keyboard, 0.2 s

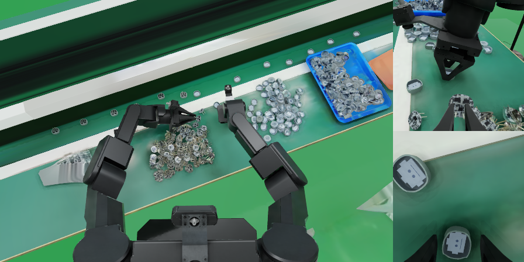R 127 1206 515, -3 98 22, 99 0 12, 39. L -16 1136 482, 97 23 7, 9 -7 -99, 10. Camera 1226, 0 94 35, 100 0 0

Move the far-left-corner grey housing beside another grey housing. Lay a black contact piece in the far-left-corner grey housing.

R> d5 r17 s1 i2 q5 j2 L> x1
